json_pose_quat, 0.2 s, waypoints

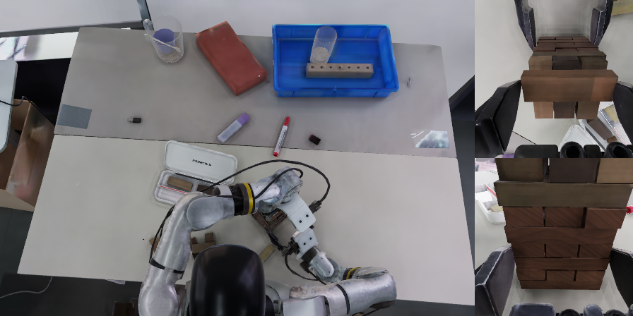R 227 -115 35, 75 64 -15, 65 -76 -1, 70. L 237 -109 127, -3 -2 -100, -64 77 0, 69. Camera -16 -16 1086, 37 1 -93, 1 -100 0
{"right": {"position": [0.227, -0.115, 0.035], "rotation": [0.230, -0.714, -0.258, -0.609], "gripper": 0.070}, "left": {"position": [0.237, -0.109, 0.127], "rotation": [0.019, 0.342, -0.939, 0.005], "gripper": 0.069}}

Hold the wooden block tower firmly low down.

{"right": {"rotation": [0.229, -0.714, -0.258, -0.609], "gripper": 0.057}, "left": {"position": [0.233, -0.110, 0.118], "rotation": [0.021, 0.342, -0.940, 0.000], "gripper": 0.057}}
